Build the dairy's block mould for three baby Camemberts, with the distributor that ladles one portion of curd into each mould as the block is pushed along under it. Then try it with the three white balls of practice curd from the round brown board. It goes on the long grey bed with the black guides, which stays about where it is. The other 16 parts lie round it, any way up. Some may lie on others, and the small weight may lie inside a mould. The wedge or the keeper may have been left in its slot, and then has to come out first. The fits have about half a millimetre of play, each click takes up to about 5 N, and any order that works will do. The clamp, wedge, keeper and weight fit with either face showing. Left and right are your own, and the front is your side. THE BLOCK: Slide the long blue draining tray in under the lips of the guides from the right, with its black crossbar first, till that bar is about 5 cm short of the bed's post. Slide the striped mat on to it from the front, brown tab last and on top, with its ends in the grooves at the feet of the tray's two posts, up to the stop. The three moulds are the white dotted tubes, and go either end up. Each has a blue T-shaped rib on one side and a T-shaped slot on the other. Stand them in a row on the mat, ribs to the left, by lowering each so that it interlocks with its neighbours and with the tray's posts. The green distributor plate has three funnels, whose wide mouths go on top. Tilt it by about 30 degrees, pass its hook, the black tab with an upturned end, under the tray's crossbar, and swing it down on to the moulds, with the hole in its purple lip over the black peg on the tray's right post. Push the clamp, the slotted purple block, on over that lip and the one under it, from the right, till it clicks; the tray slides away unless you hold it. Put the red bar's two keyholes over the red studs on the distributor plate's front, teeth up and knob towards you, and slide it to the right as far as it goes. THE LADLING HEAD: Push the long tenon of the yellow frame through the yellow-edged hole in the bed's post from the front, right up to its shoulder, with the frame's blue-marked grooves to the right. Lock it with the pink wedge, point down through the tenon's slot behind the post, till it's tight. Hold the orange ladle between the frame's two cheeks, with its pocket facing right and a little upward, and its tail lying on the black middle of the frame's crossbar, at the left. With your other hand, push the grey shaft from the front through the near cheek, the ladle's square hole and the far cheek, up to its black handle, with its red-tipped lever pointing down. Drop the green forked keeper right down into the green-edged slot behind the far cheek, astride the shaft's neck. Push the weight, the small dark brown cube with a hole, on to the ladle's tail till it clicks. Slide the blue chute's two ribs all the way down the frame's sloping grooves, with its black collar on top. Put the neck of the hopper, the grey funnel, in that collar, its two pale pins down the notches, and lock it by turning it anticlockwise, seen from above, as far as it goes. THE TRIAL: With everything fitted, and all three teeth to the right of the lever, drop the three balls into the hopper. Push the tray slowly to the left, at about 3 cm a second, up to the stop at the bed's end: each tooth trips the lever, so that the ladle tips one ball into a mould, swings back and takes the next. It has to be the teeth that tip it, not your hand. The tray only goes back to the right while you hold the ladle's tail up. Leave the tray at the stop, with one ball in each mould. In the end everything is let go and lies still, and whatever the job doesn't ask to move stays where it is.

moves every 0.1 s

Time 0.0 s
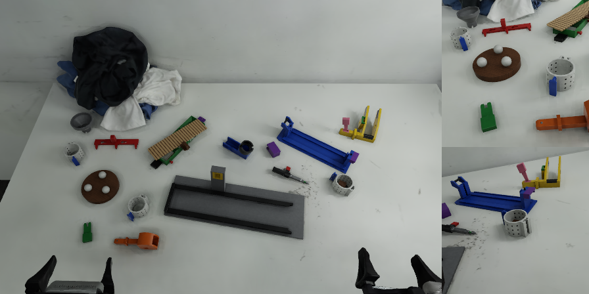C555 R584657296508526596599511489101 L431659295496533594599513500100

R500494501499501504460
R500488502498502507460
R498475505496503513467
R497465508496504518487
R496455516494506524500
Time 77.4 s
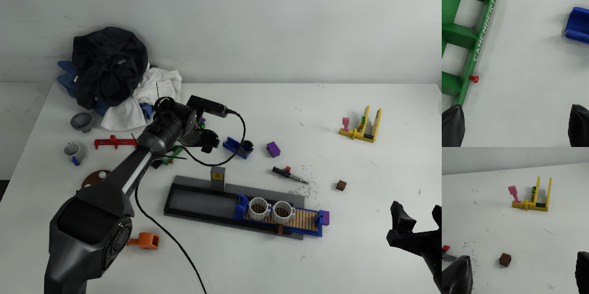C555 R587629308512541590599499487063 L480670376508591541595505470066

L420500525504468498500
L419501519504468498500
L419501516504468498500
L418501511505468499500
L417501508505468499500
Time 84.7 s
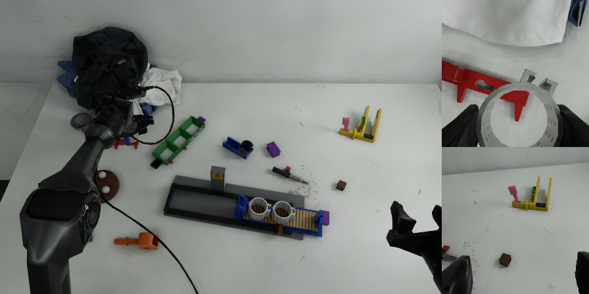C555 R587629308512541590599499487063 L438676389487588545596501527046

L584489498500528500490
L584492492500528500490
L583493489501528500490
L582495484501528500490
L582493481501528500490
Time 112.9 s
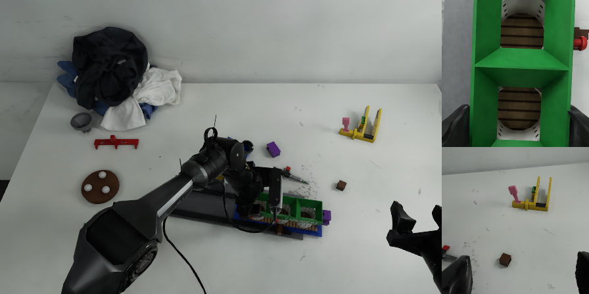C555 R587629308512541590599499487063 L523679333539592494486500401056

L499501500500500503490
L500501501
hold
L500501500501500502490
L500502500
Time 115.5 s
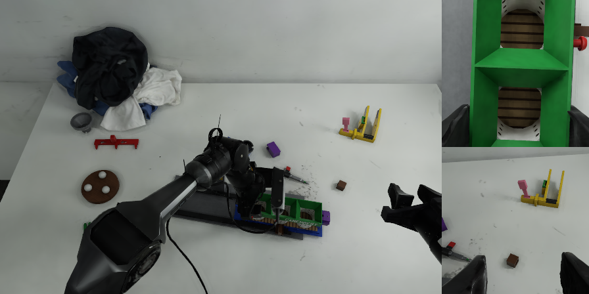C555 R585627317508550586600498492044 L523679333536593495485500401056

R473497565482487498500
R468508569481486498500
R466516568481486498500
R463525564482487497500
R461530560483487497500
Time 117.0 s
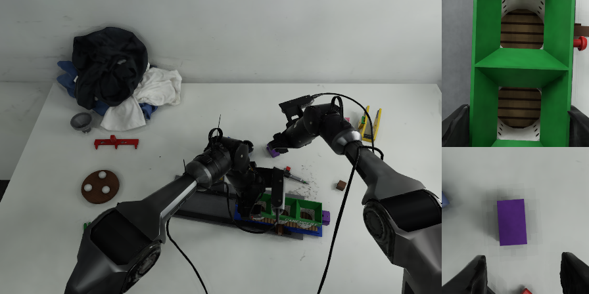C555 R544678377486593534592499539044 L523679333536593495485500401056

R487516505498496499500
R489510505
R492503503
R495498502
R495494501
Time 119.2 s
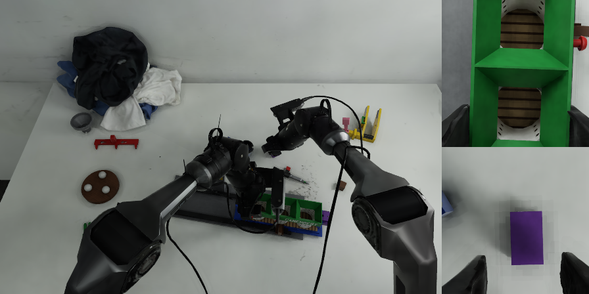C555 R541683379486594532590499543044 L523679333536593495485500401056

R497527506
R498524506
R498518506
R499511506
R499507505
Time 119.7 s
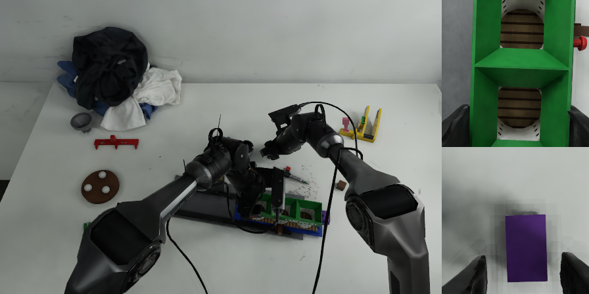C555 R541689380486594531591499542044 L523679333536593495485500401056

R499506504
R499506504
R499506503501500501469
R499506503501500501469
R500505502501500501482
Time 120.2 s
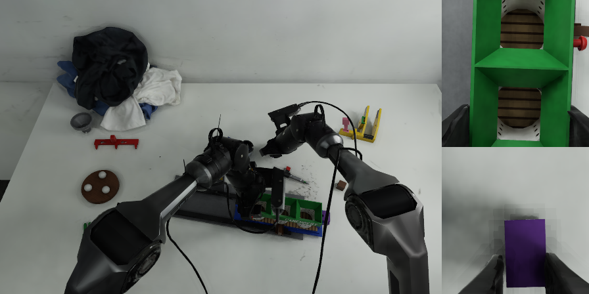C555 R540689381486593533591499542023 L523679333536593495485500401056

R500504500500500500490
R500504499500500500490
R501504498499500500490
R501504498
R501504497
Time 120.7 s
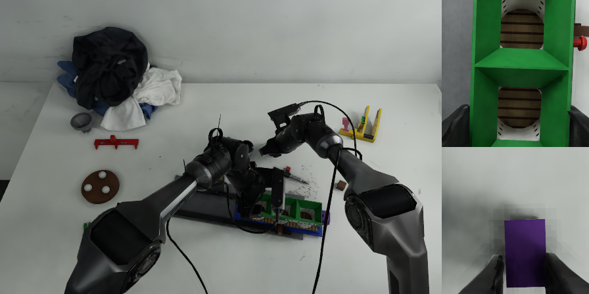C555 R540689382485593534590499543023 L523679333536593495485500401056

R500504497
R500504497
R500503498
R501503498
R501503498
R500503498
R500503498
R500503498
R500502498
R500502498
R500502498
R501502498
R501502499
R501502499499500500521
R500502498499500500521
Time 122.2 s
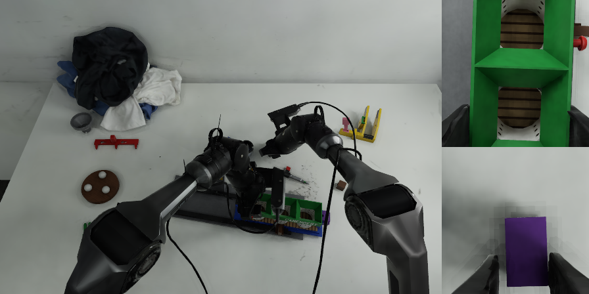C555 R540691381485594532590500543035 L523679332536593495485500401056

R500501499500500500514
R499491504
R500492503
R500492503
R500493503
R499493504
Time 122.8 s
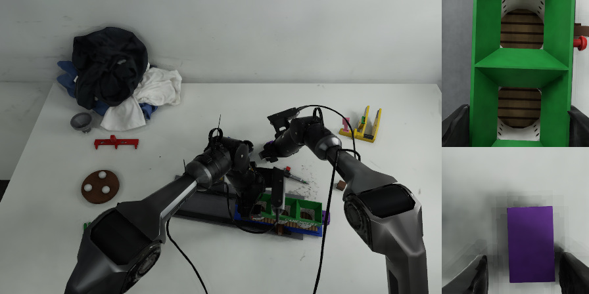C555 R540692380485594531590500543043 L523679332536593495485500401056

R499494504
R499494503
R500494503
R500496503
R500498503
hold
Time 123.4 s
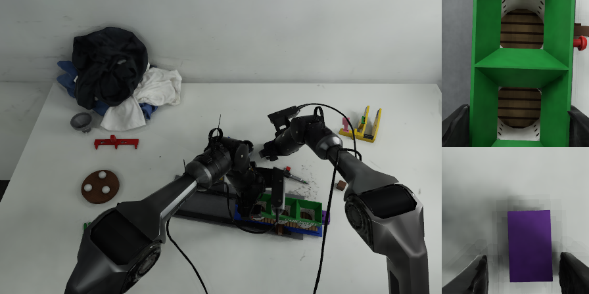C555 R540691380485593532590500543043 L523679332536593495485500401056

hold
R501496499
R503491496
R504487494
R505486493499501500500
R506487493
R506488491
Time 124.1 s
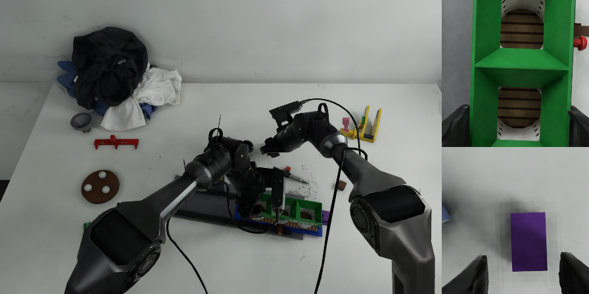C555 R540685380484592535590499543043 L523679332536593495485500401056

R507489490497501499500
R508489489497501499500
R508494491496501499500
R507499492496501498500
R507503494496501498500
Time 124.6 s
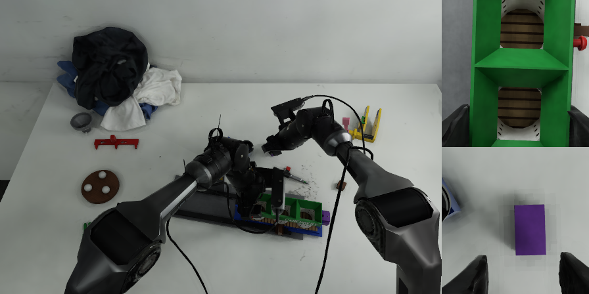C555 R540680378484593534590500543043 L523679332536593495485500401056

R506503496
R505502497
R505502498
R504501498
R504501499
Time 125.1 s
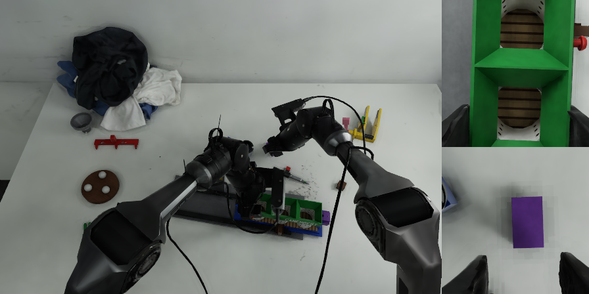C555 R541681377486594532591499542043 L523679332536593495485500401056

R503501500
hold
hold
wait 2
R499502502
R498504504501500500500
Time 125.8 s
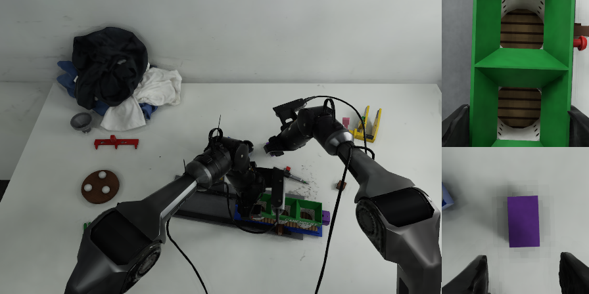C555 R542680377486594532591499542043 L523679332536593495485500401056

R497506505
R496508505501499501500
R496508506
R495507507
R495509508
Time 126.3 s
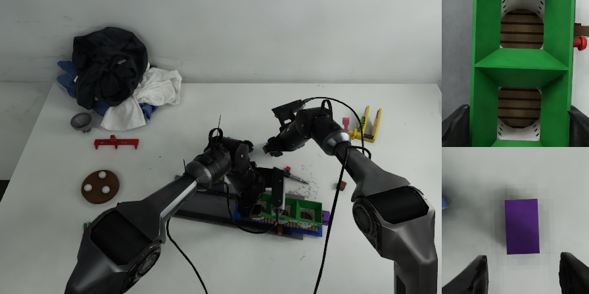C555 R542683378486594532591499542043 L523679332536593495485500401056

R494510508
R494512508
R494513508
R493513507
R493513507
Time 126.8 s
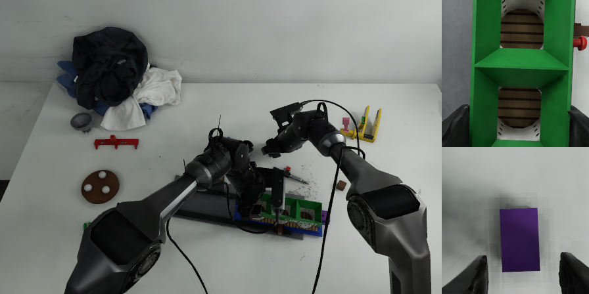C555 R541688380486594532591499542043 L523679332536593495485500401056

R493511507
R493509506
R493506505
R493503504
R493502503
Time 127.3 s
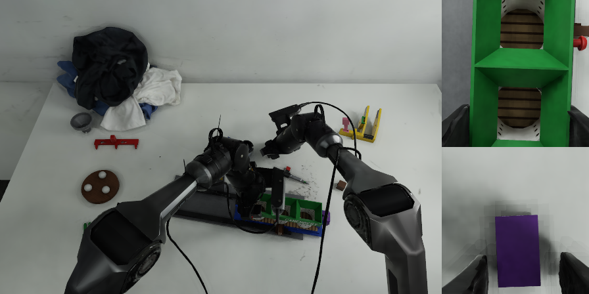C555 R541691381486594532591499542043 L523679332536593495485500401056

R494501503
R494501502501499501470
R495501502501499501470
R496501501501499500482
R498501500501499500490
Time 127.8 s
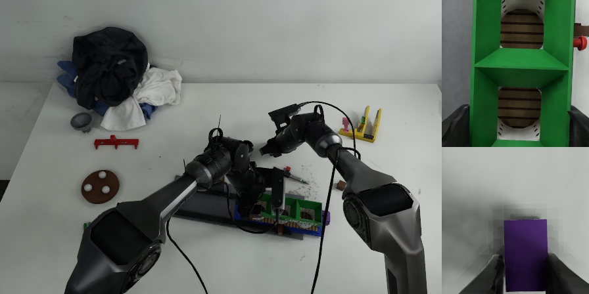C555 R540691382486593533591499542023 L523679332536593495485500401056

R498501499500499500490
R499501499499500500490
R500501498
hold
hold
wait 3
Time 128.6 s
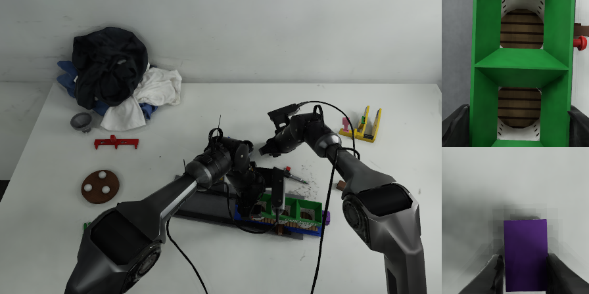C555 R540691383485593533591499542023 L523679332536593495485500401056

hold
hold
hold
hold
R501492500
R502483500
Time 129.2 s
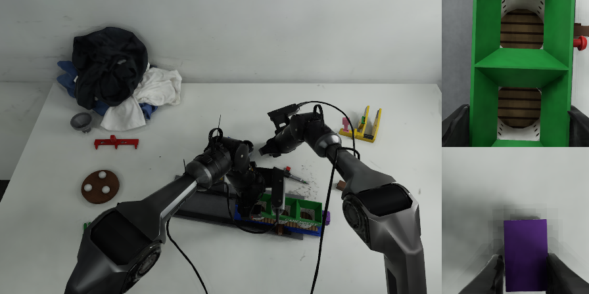C555 R540691382485594532591499542023 L523679332536593495485500401056

R507472498500498500490
R511462496501497499490
R529463485501488497490
R549468477501480494490
R561473468501473493490
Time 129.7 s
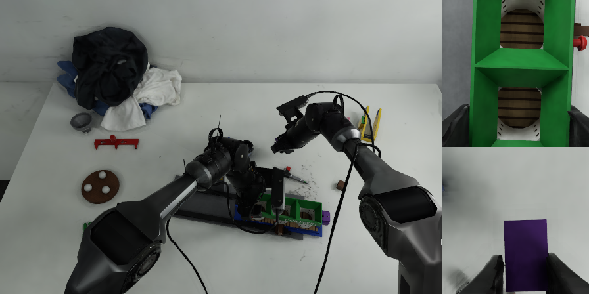C555 R548679377484594529584497555023 L523679332536593495485500401056

R564477462502471493490
R558480455502469494490
R553483449503469495490
R546490442502469496490
R541496436502469497490
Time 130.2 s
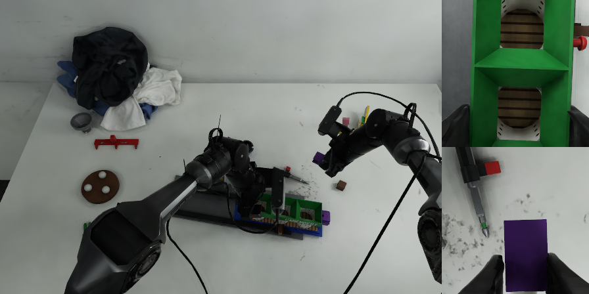C555 R568672360480595523558492581023 L523679332536593495485500401056

R533503430501470499490
R527507426501470501490
R517514432498475503490
R509520439496480505490
R500520454495487504490
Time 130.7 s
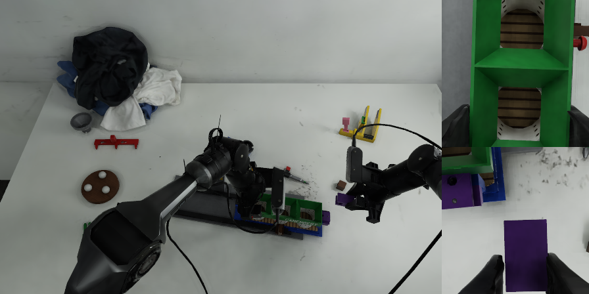C555 R579676331470595512523495597023 L523679332536593495485500401056

R496517466495492504490
R491510480497496503490
R488505489
R491501494
R494500497
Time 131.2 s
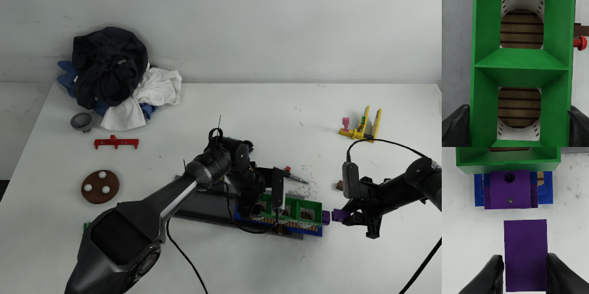C555 R576680325466594506518500598024 L523679332536593495485500401056

R498500498
hold
hold
hold
hold
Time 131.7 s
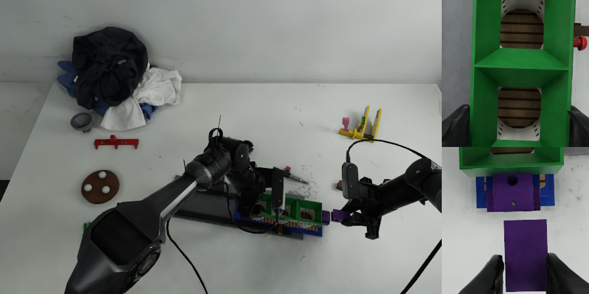C555 R575680324466594507518500598024 L523679332536593495485500401056

hold
hold
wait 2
R500501499
R499501499
R499501498
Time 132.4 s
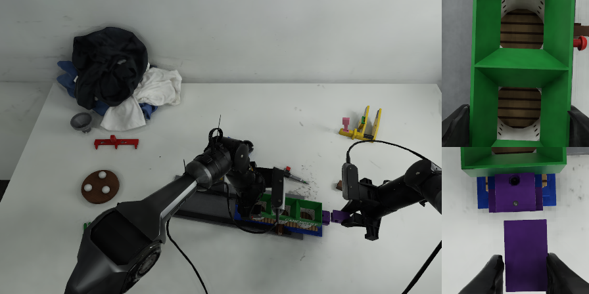C555 R575680324466594507519499598024 L523679332536593495485500401056

R498501497
R498501497
R498501497
R498500498
hold
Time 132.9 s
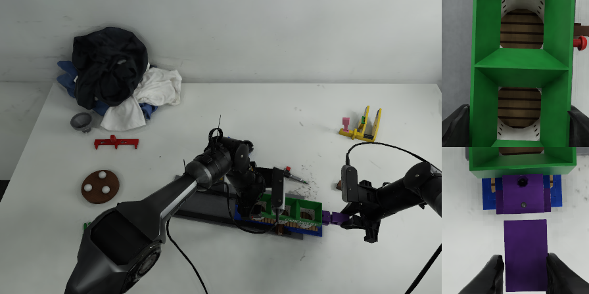C555 R575680323466594507519499598024 L523679332536593495485500401056

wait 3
R499500500
R498500500
R498500500
R497500501
R497501501
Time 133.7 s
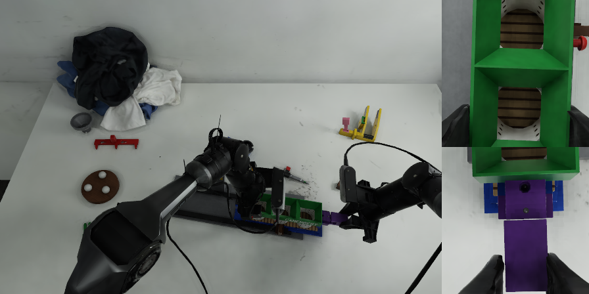C555 R574680323466594507518499598024 L523679332536593495485500401056

R497501501
R497501501
R497501501500500500490
R495501501
R494501501
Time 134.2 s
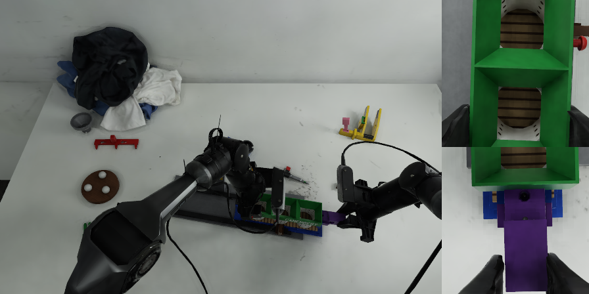C555 R572680323466594507518498598024 L523679332536593495485500401056

R494501501
R493501500
R494501500
R494501501
R494501501
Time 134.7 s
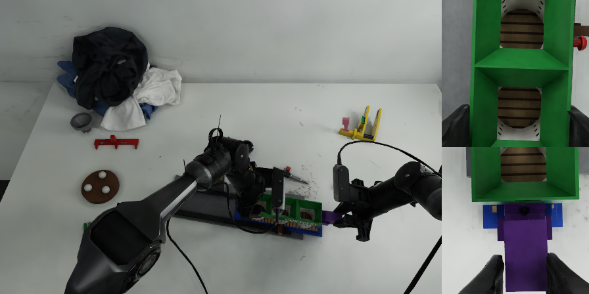C555 R571680324467594508517498598024 L523679332536593495485500401056

R494501501
R494500501
R492500501
R491500501
R490500501
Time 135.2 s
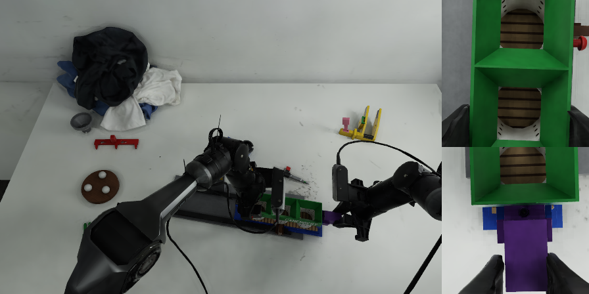C555 R570680324468594508518498598024 L523679332536593495485500401056

R488500502
R487501502
R500500500500500500490
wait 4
R500500501
hold
hold
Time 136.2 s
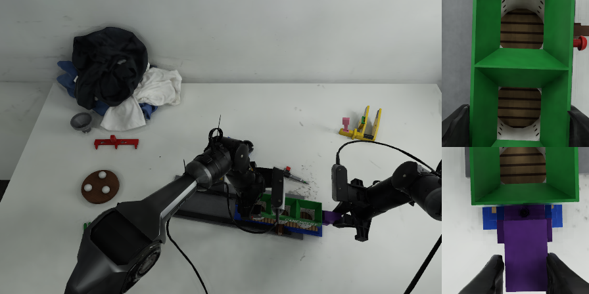C555 R570680324468595508518498598024 L523679332536593495485500401056

R500500501500500500514
R500500501500500500513
R500500501500500500509
hold
R502501500
R502501500
R502501500
hold
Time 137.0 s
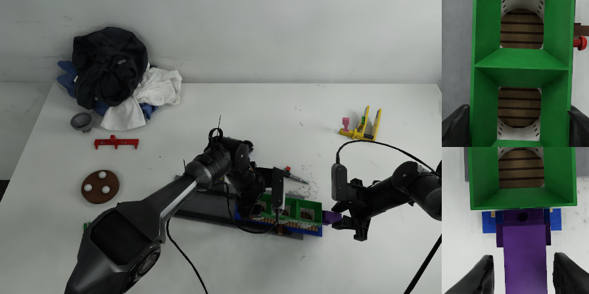C555 R570680324467594508519498598035 L523679332536593495485500401056

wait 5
L500499500
L500498499
L500498499
hold
L500498499500500500514
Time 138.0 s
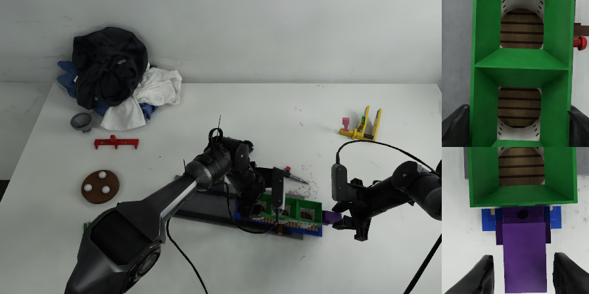C555 R570680324468594508519498598035 L523679333536593495486500401057

L500498500500500500513
L500498499500501500509
L499497497500503500500
L499497497500504500500
L499497497500503500500
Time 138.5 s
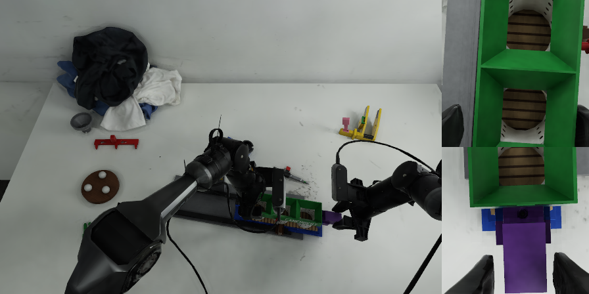C555 R570680324468594508519498598035 L523680333536593496488501401068

L499497497
L499498498
L500498498
L499498499
L499498499
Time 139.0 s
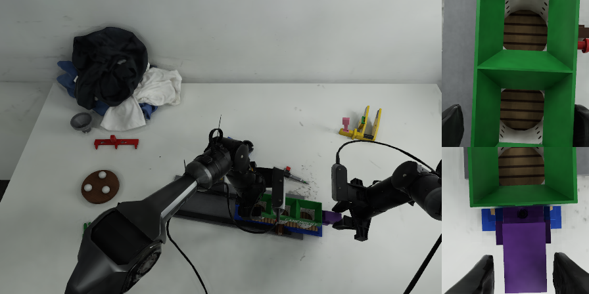C555 R570680324468594508519498598035 L523680333536593495486500401068

L500498500
hold
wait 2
R502492499 L496492501
R505485498 L493484502
R508473496500503500500 L487474505501498499500
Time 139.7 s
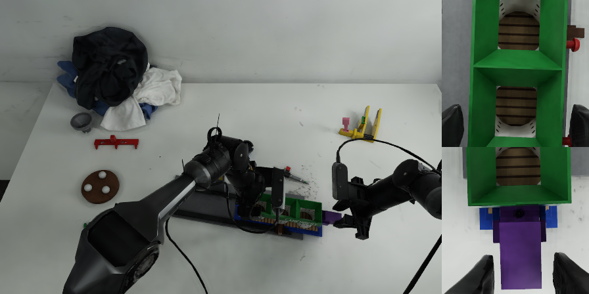C555 R570678325468594508518497598035 L523677332536593495485500401068

R511464493500506499500 L484467508501497499500
R514463494503515497500 L476463526505487496500
R514465495507523495500 L469461541508479493500
R515466497510529496506 L461462551510472490500
R515467498513532497506 L456465557511468489500
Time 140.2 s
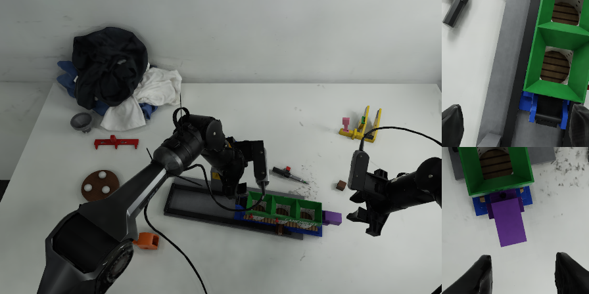C555 R575663324477594523540487591039 L512662343542590510506508400068

R515465500515532498500 L452469557510467489464
R515463500517532500500 L450472555510466489464
R514460500519530502500 L444478553509466489477
R513458499520529504500 L440482551508466489500
R511457497521528507500 L434489548507466490500
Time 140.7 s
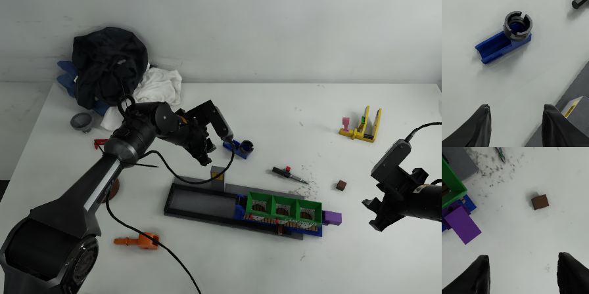C555 R581649324491586550570470565040 L493653361543582537546515412032

R511457496522527509500 L431494545506466490500
R510459493523526511500 L428502541505466491500
R509460491523525512500 L426508538504466491500
R509464486523524515500 L425515532503467492500
R508468483523523517500 L424520528502468492500
